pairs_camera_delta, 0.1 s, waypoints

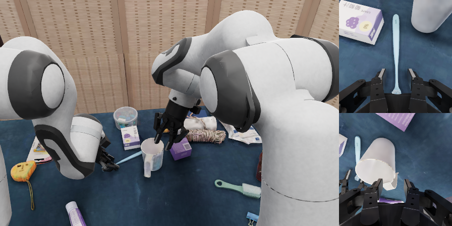R -22 102 959, -38 88 28, 76 47 -45, 38. L -214 186 1038, 44 46 77, 53 57 -63, 38. Camera 850, 1 -75 -66

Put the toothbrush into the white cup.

R: position x=-1 y=+7 z=+5 rotation rx=+0.2 ry=+0.0 rz=-0.2 grip=-1 | L: position x=+0 y=+0 z=+0 rotation rx=+0.0 ry=+0.5 rz=+0.3 grip=-38
